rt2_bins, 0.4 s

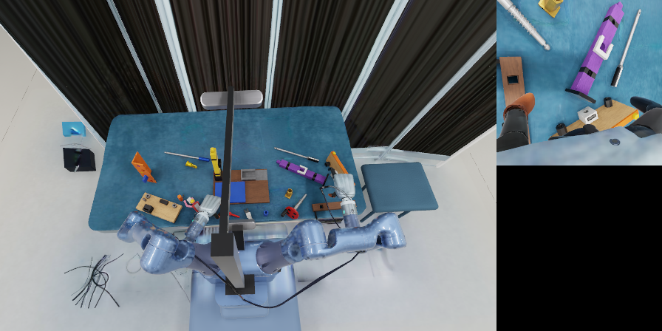R 322 -418 174, 46 28 -84, 88 1 48, 102, tips -1 74 136, -7 164 134, -13 79 74, -29 85 66, -47 88 59. L 262 90 23, -14 -47 -87, 94 -34 3, 15, tips -3 104 109, 14 121 132, 23 76 91, 36 82 76, 55 87 71. Camera -157 -29 1265, 47 -2 -88, -5 -100 -1

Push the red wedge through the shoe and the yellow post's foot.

0 128 128 128 128 128 128 0 128 128 128 128 128 128 128 128 128 128 128 128 128 128 128 127 127 135 128 129 128 255 128 128 128 128 128 128 128 128 128 128 128 128 128 128 128
